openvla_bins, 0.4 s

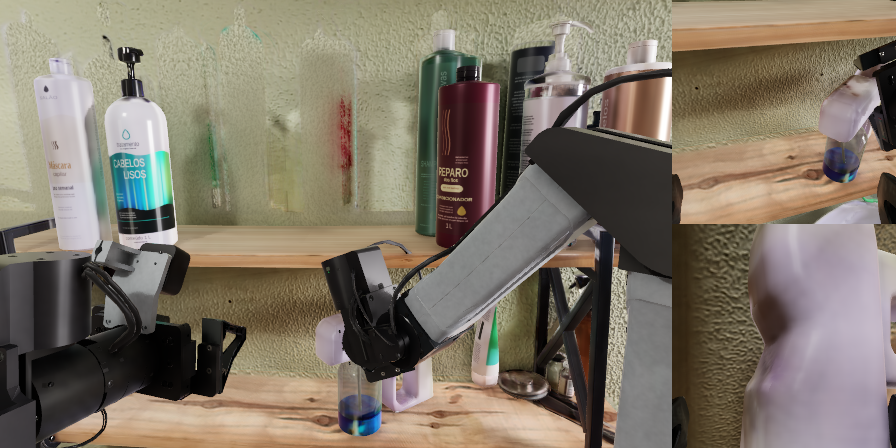R 66 145 653, 16 9 98, 28 95 -14, 97. L -151 115 461, 33 -3 94, 94 4 -33, 98. Camera 438, -2 -98 -19

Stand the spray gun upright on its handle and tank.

145 127 93 129 129 128 255 128 128 128 128 128 128 255
